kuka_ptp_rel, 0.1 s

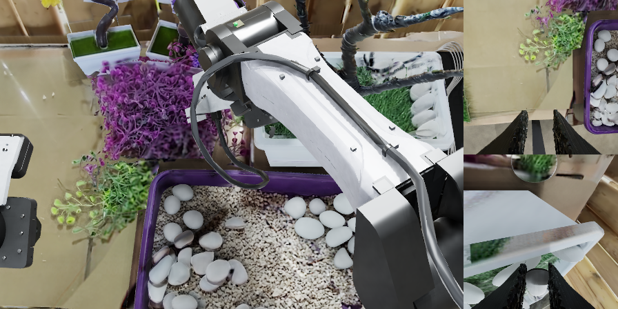R joints 30 127 112 -60 33 -72, 466 -63 129, 46 -36 -81, 89 21 41, 23. L joints 7 67 58 -61 10 9, 251 234 169, 36 -12 -93, -8 -99 10, 26. Camera 36 6 762, 46 0 -89, 0 -100 0

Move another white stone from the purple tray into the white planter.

R: PTP_REL {A1 -0.01, A2 0.06, A3 0.10, A4 -0.11, A5 0.01, A6 -0.01}
R: GRIP(0.0)
L: GRIP(25.9)
